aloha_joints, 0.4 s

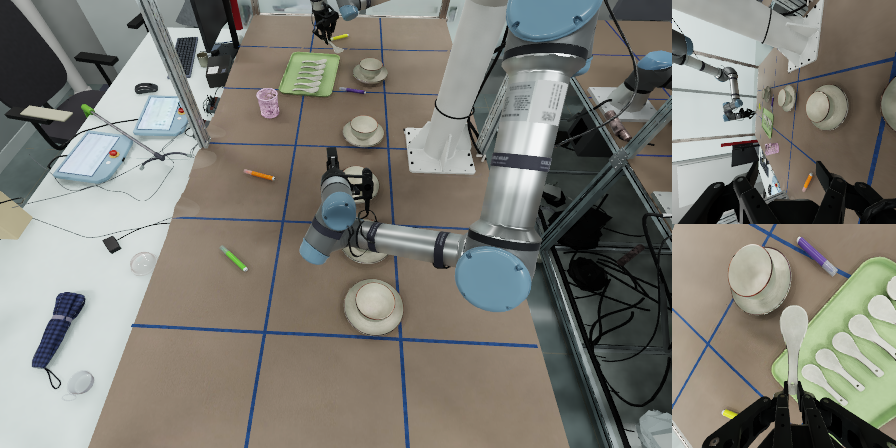R joints 67 -84 96 -98 128 -106, 491 -652 122, -19 -14 -97, 80 56 -23, 16. L joints -59 -96 -85 -208 -138 62, 425 377 271, 10 -89 -45, -6 44 -89, 87. Camera 385 1103 1016, 2 -57 -82, -100 -4 0
[-1.033, -1.680, -1.489, -3.638, -2.406, 1.080, 0.99, 1.176, -1.464, 1.675, -1.718, 2.231, -1.852, 0.19]

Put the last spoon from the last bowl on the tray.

[-1.033, -1.680, -1.489, -3.638, -2.406, 1.080, 1.00, 1.205, -1.273, 1.257, -1.374, 2.132, -2.645, 0.00]
